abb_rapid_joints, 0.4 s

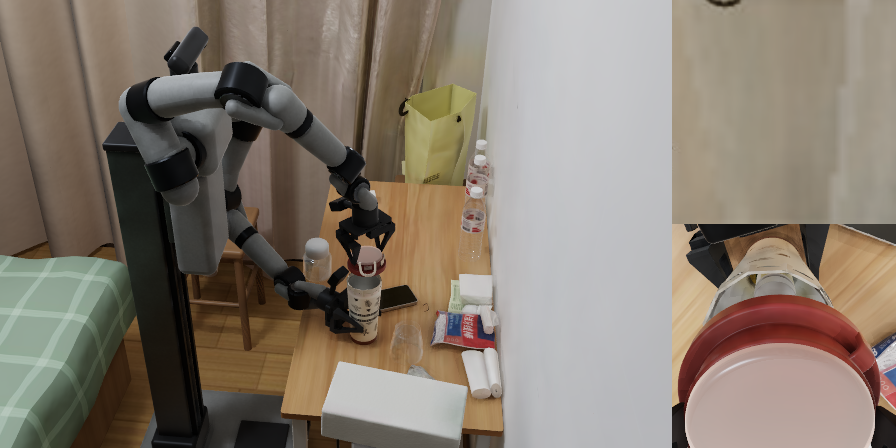R joints -115 19 -126 -91 32 -6 -38, 387 -90 249, 5 0 -100, 73 68 4, 72. L joints 26 8 -32 -88 -15 -25 3, 396 -97 60, 86 -52 0, -52 -86 0, 70. Camera 474 -1535 1319, -9 82 -56, 99 11 0
T_ROB_R: MoveAbsJ [-115.3,18.7,-126.2,-90.7,31.8,-5.8,-38.2], vmax, fine, tool0;
T_ROB_R: g_MoveTo 71.8;
T_ROB_L: MoveAbsJ [26.3,7.7,-32.0,-87.7,-15.5,-24.9,2.6], vmax, fine, tool0;
T_ROB_L: g_MoveTo 70.4;

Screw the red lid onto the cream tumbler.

T_ROB_R: MoveAbsJ [-111.6,22.7,-121.9,-93.4,27.0,-1.7,-40.8], vmax, fine, tool0;
T_ROB_R: g_MoveTo 31.0;
T_ROB_L: g_MoveTo 29.9;
